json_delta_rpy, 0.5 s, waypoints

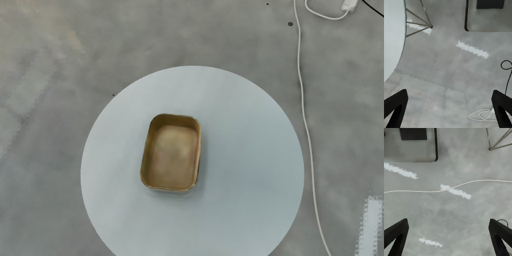R 342 -180 138, -3 0 -100, 100 -1 -3, 89. L 348 179 144, 1 0 -100, -100 0 -1, 89. Base. Camera 494 59 709, 36 2 -93, -1 -100 -3

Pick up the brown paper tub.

{"right": {"grip": 1.00}, "base": {"forward": 23.5, "left": 8.6, "turn_left": 0.0}}
